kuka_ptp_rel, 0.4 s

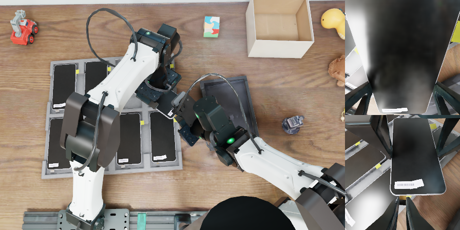R joints 39 85 36 7 -10 -5, 285 8 94, 48 58 -66, 75 -66 -4, 11. L joints -27 124 104 -74 7 -77, 352 59 89, -11 -7 -99, 78 -62 -4, 76. Camera 18 15 885, 33 1 -94, 0 -100 -2

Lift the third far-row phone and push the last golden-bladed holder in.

R: PTP_REL {A1 -0.01, A2 1.18, A3 0.79, A4 0.55, A5 -0.19, A6 0.10}
R: GRIP(0.0)
L: PTP_REL {A1 -0.04, A2 0.01, A3 -0.02, A4 0.04, A5 -0.09, A6 -0.04}
L: GRIP(60.4)
